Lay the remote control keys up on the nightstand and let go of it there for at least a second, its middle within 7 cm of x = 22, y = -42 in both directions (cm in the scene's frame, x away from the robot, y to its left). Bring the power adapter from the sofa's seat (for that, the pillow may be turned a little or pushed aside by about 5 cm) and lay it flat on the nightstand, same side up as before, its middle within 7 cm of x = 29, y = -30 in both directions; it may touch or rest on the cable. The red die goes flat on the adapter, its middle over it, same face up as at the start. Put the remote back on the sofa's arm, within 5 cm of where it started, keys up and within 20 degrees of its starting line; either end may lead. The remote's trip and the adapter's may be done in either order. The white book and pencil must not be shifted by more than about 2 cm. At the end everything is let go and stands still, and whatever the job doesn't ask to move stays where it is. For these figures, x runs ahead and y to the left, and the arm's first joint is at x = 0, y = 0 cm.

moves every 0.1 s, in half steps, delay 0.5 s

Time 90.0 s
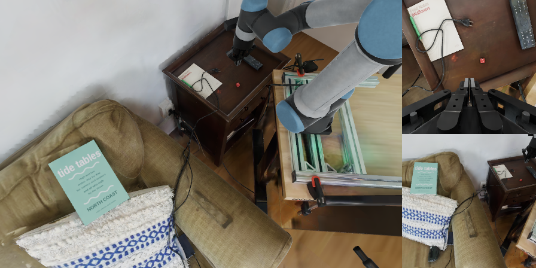C562 R535696435497600508590500543001

R331494368507510490499
R326498340510510490499
R325502313511510491499
R367502348510508492499
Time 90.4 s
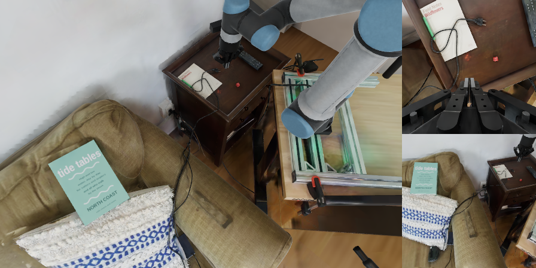C562 R521695428500600507592497540001

R371508327512508493499
R378512300513508495499
R378518261517510497499
R405516302514508497499
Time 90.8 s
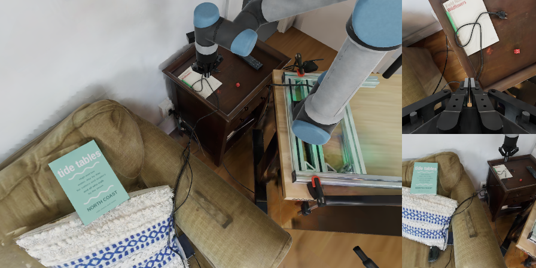C562 R500694412505599509593492536001

R413522276516508499499
R429526250518506502499
R446522299515504503499
R459528266517506504499
